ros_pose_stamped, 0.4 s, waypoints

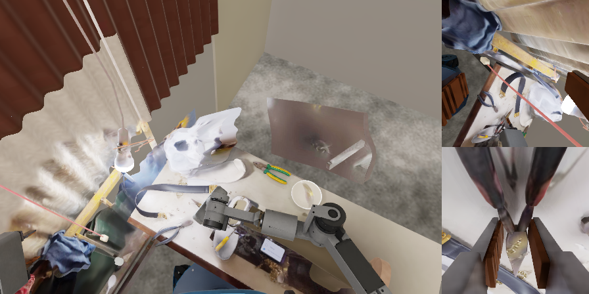R 392 44 37, 16 21 -96, -78 63 1, 17. L 219 493 362, 55 -3 -84, 84 6 55, 68. Camera 70 -23 1198, 45 0 -89, -4 -100 -2
right_pose: {position: {x: 0.3921, y: 0.0438, z: 0.0367}, orientation: {x: -0.426, y: 0.895, z: 0.061, w: 0.117}}
right_gripper: {position: 0.0169}
left_pose: {position: {x: 0.2194, y: 0.4929, z: 0.3618}, orientation: {x: 0.659, y: 0.695, z: 0.185, w: 0.218}}
left_gripper: {position: 0.0680}

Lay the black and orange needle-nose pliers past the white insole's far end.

right_pose: {position: {x: 0.4522, y: 0.0170, z: 0.0800}, orientation: {x: -0.400, y: 0.897, z: 0.124, w: 0.139}}
right_gripper: {position: 0.0000}
